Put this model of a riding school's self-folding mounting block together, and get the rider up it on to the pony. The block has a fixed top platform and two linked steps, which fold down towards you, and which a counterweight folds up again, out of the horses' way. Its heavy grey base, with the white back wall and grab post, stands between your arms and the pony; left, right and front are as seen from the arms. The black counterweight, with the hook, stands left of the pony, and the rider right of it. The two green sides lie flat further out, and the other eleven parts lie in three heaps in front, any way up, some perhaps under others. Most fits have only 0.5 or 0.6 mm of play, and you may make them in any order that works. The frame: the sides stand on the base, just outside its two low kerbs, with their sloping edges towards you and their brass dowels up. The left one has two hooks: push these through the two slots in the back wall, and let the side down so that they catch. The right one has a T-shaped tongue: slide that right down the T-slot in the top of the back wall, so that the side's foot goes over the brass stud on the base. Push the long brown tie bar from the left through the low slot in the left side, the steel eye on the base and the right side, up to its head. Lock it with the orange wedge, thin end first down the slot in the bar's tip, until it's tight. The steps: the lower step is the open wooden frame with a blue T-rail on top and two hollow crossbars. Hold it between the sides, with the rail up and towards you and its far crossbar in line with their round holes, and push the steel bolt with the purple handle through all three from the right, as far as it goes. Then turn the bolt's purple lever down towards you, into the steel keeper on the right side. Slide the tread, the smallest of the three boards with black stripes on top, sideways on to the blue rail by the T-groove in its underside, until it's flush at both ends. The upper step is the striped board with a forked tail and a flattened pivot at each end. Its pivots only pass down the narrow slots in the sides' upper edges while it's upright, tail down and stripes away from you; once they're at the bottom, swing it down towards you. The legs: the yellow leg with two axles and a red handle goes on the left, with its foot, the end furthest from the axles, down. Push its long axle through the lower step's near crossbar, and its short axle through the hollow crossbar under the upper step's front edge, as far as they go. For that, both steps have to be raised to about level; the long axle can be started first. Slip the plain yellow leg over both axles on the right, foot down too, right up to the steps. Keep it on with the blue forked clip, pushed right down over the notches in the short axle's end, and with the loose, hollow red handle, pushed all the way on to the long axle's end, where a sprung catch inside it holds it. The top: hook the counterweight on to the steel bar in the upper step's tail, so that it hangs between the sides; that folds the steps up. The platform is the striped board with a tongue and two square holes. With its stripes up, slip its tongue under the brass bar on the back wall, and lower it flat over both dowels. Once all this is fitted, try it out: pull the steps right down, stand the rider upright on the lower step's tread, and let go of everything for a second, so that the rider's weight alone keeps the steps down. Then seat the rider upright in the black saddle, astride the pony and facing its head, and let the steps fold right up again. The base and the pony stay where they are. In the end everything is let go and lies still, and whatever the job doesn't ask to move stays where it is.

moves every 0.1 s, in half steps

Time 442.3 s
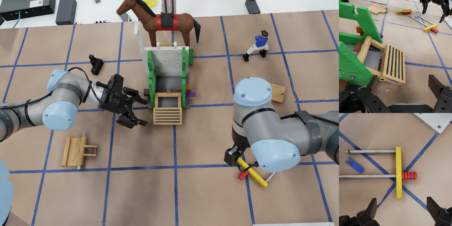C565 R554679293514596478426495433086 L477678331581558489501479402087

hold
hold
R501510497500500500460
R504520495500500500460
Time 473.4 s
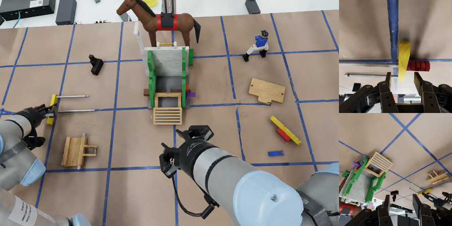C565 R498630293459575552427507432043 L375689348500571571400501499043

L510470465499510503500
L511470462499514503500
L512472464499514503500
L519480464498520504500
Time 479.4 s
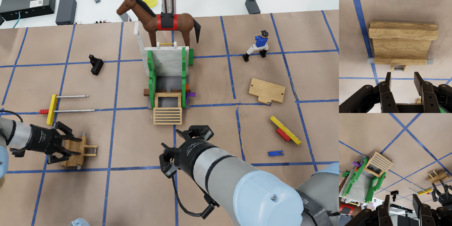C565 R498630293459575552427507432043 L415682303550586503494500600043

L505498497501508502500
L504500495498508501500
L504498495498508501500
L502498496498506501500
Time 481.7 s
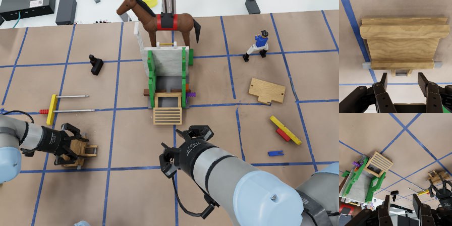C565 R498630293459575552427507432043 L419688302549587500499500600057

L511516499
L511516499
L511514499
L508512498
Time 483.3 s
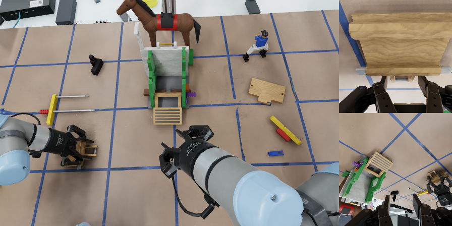C565 R498630293459575552427507432043 L422693303549587500499500600057

L505506497
L503504498
L503502498
hold
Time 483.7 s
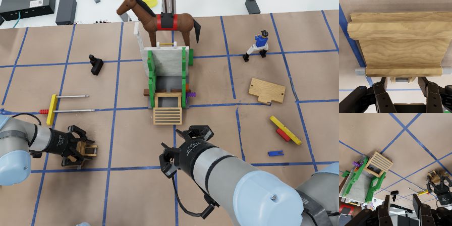C565 R498630293459575552427507432043 L422694303549587500499500600057

hold
hold
L502500499500500500460
L502500499500500500460
L502500499500500500460
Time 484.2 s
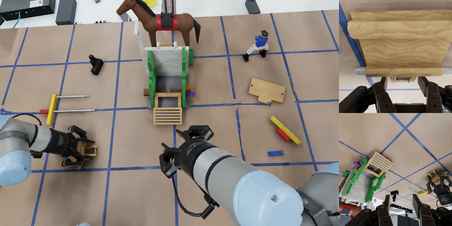C565 R498630293459575552427507432043 L423694302549587500499500600050

hold
L500500500500500500460
L500500500500500500460
L500500500500500500460
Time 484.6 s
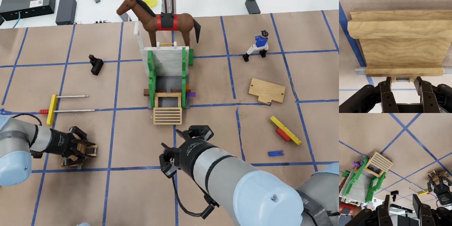C565 R498630293459575552427507432043 L423694302549587500499500600041

L500500500500500500460
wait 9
R496502505497496495500
R493506513494492490500
R488510520491486484500
R486514528487478477500
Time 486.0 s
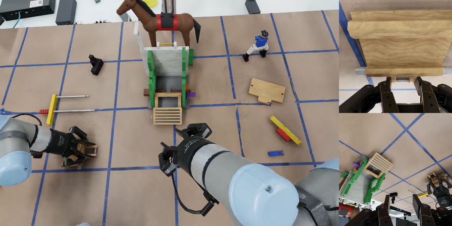C565 R497631294460577549429508430043 L423694302549587500499500600041

R485516534483472473500
R483518539478466469500
R484520541472460467500
R485520543468454468500
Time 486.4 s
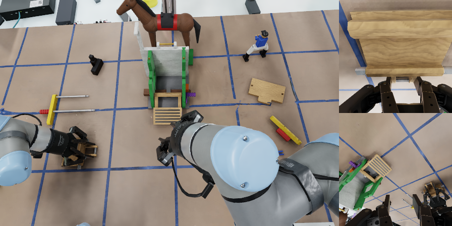C565 R495633299464586537440510420043 L423694302549587500499500600041

R487518542463448468500
R490514540460444470500
R495508535457442473500
R498502529455440477500
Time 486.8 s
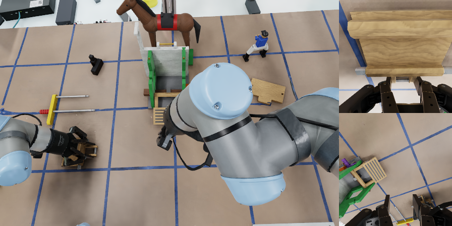C565 R494635303470594515461502408043 L423694302549587500499500600041

R500494525453440483500
R504488519452440488500
R506480515452442493500
R509474511451444498500
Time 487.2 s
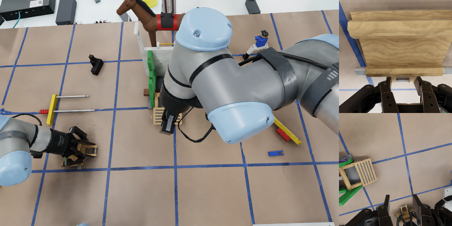C565 R494634306476596490484485402043 L423694302549587500499500600041

R508468507453448502500
R509464504453452506500
R508462502457458508500
R508462502460464511500
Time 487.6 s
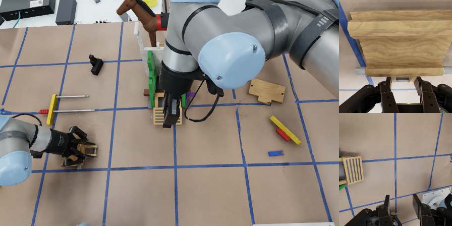C565 R495630306479592466505467406043 L423694302549587500499500600041

R508462502464468513500
R507466501470474512500
R507470501476480511500
R504478500482486508500
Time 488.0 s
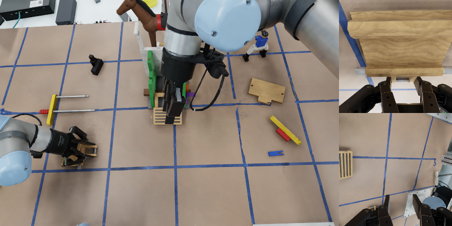C565 R496626306479585452517455412043 L423694302549587500499500600041

R503486501490492506500
R501492502493496504500
R501496502
hold
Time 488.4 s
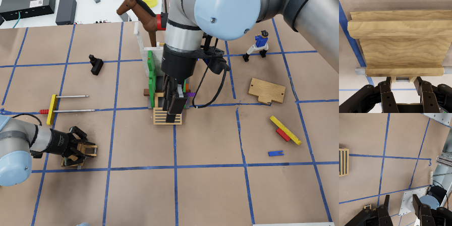C565 R496625306479583449520452414043 L423694302549587500499500600041

hold
hold
L500488500
L498476501
L498464501
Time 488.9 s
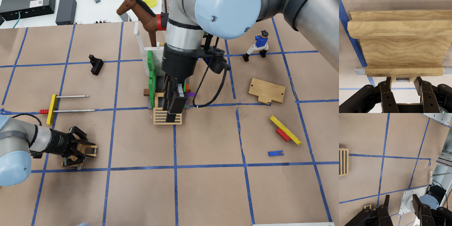C565 R496624306479583448520452415043 L423693302550587500499500600041

L497456502
L498462501
L504462500502502503490
L512464500506504506490
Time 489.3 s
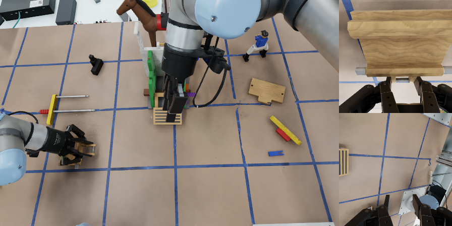C565 R496625306479583448520452415043 L423688302549587500499500600041

L518462499507506508490
L524460498509508508490
L526460497509508508490
L523466496508508507490
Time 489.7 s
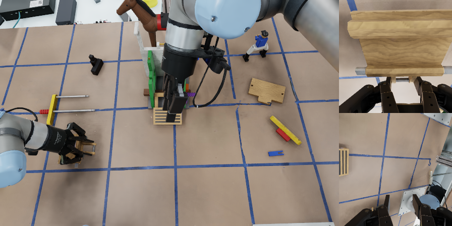C565 R496625306479583448520452415043 L425684302546589502502497600041

L529472495509510508490
L534478495512510509490
L538480494513512511490
L543482494516512512490
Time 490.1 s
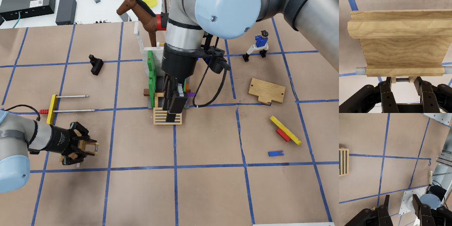C565 R496625306479583448520452415043 L429681301543590504507492599041

L544484493517514513490
L538486494513512511490
L538488494513512511490
L539486496513512511490
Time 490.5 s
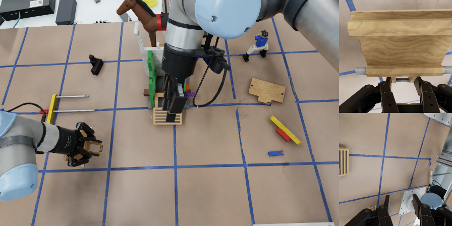C565 R496625306479583448520452415043 L434679301539592507513487598041

L541486495514512513490
L545486495514512513490
L545484495517512513490
L541486495514512513490
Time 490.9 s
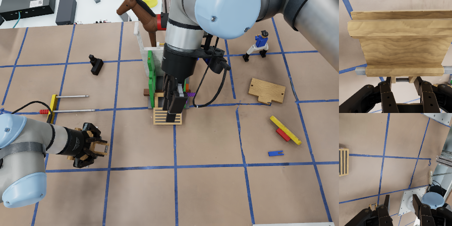C565 R496625306479583448520452415043 L439677300535593511518482597041

L541486495514512513490
L541486495513512511490
L543486494516512512490
L544484493516512512490
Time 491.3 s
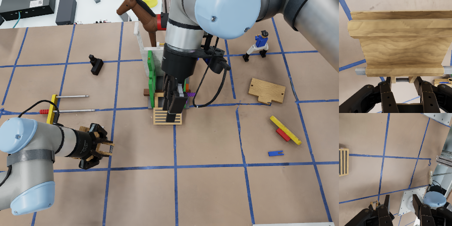C565 R496625306479583448520452415043 L444676299531594515524478594041

L546484492516512512490
L542486493513512511490
L543486494513512511490
L543486494514512513490
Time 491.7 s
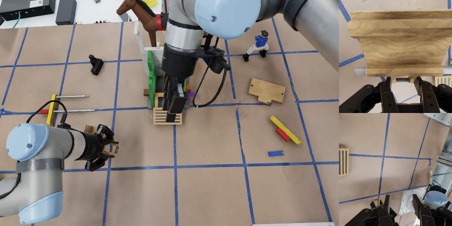C565 R496625306479583448520452415043 L449674299527594519530473592041

L543484494516512512490
L545484495516512512490
L545484495516514512490
L543486494513512511490
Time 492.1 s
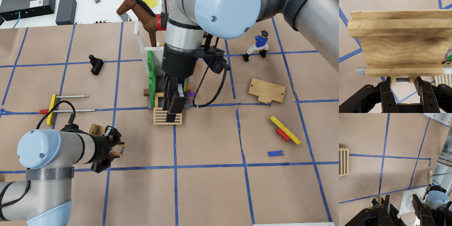C565 R496625306479583448520452415043 L455672298523594523536469588041

L543486494514512513490
L543486494514512513490
L543484494514512513490
L545484495516512512490
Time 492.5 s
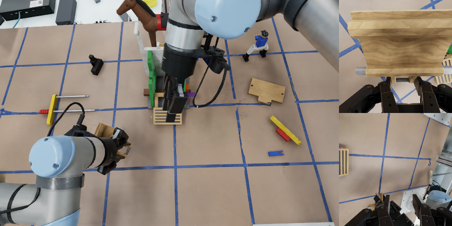C565 R496625306479583448520452415043 L460671297520594527543467584041

L546482497516514512490
L542484497515512510490
L542484497515512510490
L542484497516512512490
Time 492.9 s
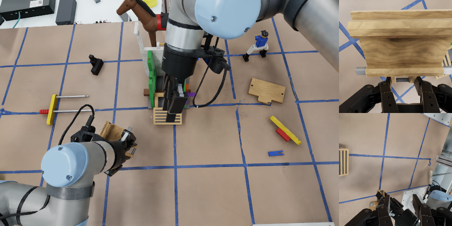C565 R496625306479583448520452415043 L465669296517593532549464580041

L545482498516512512490
L546482497514512513490
L548482496514514513490
L544484496513512511490
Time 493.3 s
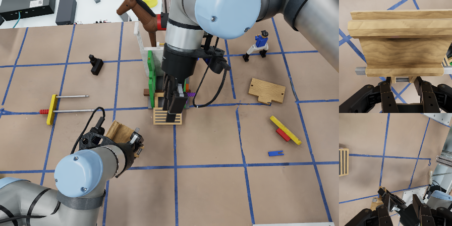C565 R496625306479583448520452415043 L470667296514592537555462575041

L544484496514512513490
L544484496516512512490
L545482498516512512490
L546482497516514512490
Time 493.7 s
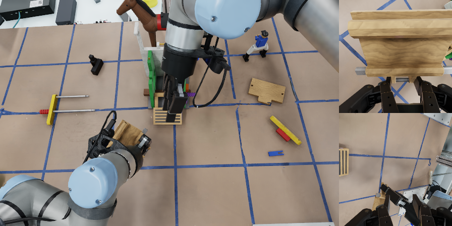C565 R496625306479583448520452415043 L475665295511590542560461569041

L546482497516514512490
L542484497515512510490
L544484496515512510490
L544484496516512512490
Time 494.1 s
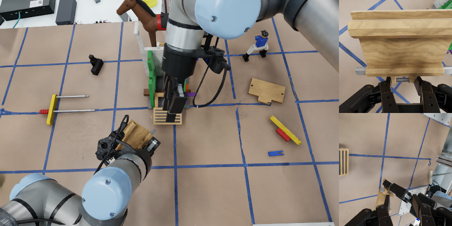C565 R496625306479583448520452415043 L480663294509588546566459563041

L545482495516512512490
L546482497514512513490
L544484496514512513490
L542484497513512511490
